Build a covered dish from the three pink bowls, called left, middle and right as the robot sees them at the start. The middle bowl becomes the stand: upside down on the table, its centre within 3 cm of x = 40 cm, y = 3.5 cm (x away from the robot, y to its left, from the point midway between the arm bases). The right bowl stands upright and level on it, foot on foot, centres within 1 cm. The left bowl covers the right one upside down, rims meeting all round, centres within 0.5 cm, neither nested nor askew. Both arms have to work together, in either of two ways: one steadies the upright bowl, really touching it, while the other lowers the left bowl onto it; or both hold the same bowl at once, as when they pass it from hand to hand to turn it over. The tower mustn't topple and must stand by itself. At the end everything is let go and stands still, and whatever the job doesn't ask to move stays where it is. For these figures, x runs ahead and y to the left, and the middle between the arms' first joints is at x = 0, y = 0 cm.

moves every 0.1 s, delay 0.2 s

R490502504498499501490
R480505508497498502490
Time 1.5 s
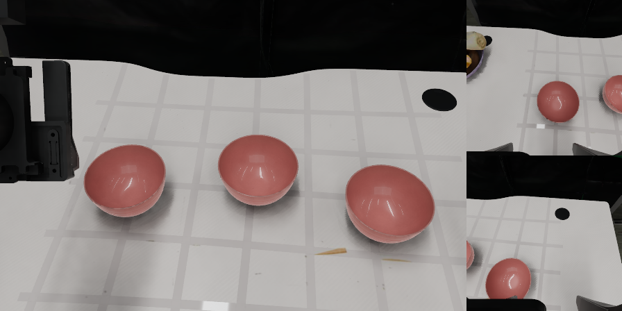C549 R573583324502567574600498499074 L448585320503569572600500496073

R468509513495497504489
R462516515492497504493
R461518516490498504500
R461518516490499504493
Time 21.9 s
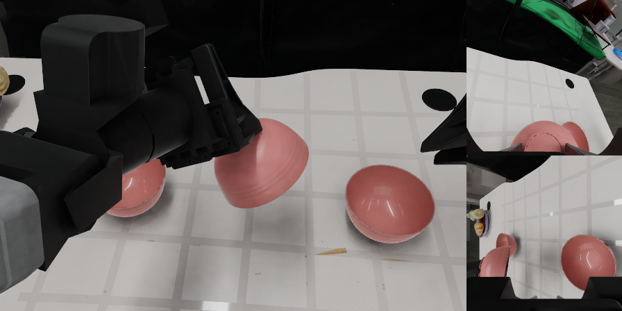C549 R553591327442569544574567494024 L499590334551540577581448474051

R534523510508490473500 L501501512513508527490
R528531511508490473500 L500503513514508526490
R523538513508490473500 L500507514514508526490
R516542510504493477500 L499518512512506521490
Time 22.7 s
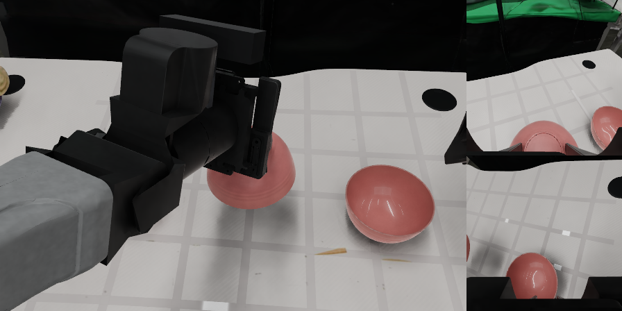C549 R565602333467578554594527519024 L501598339544544578588493454051

R502526499497498493500 L497530500501501504490
R501526499496498494500 L497528500501501503490
R500526496495498495500 L496529498499500503490
R500523497495499496500 L496521498499500503490
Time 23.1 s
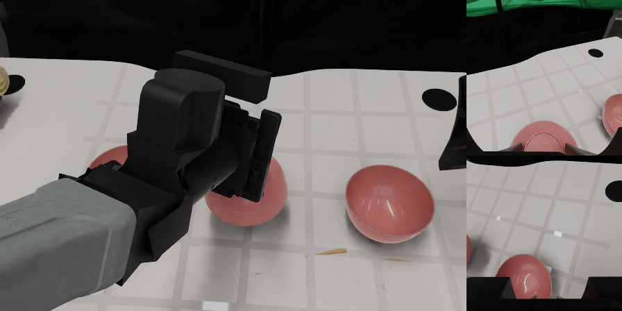C549 R565606334471578555596520521024 L501608339543545578588497453051

R500520496495499496500 L497516499
R501518496495499497500 L498513500
R501518496495499497500 L498515499
R500518496495499497500 L498516498
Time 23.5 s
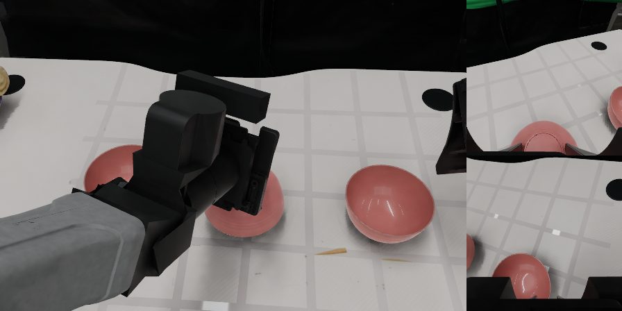C549 R565608335472579555596519522024 L500614339542546578588498453051

R500518496496499497500 L498516498
R500515496496499498500 L498514499
R501509498 L498512499
R501503500 L498511498
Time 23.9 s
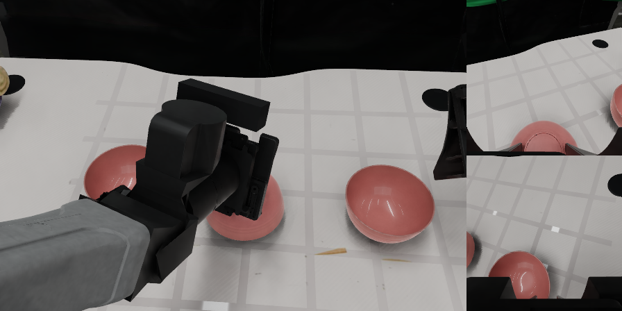C549 R565611334473581553596518522024 L500617339542546578589498454051

L498510499
L498508499
L498508499
L498507499
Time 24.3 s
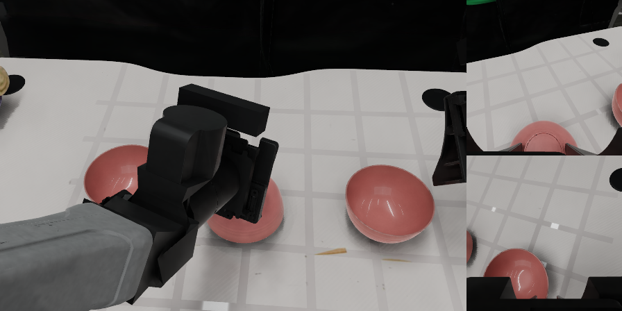C549 R565613334474582551596517522024 L500618339542546578589498454051

L498506499
L498506499
L498506499
L498505498
L498503499
